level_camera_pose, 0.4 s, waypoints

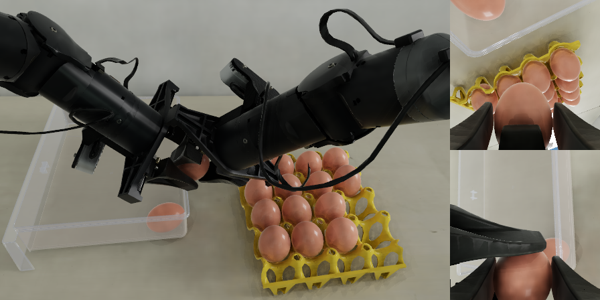R -40 323 343, -65 68 33, 74 67 8, 42. L -43 325 343, 64 76 11, 18 -29 94, 47. Camera 457, 0 66 75, 100 -1 0
R490581336435568533574567508042 L489581336564576511518471594047

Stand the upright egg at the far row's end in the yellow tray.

R494581335434568532574567508037 L485580336564576510519471594055
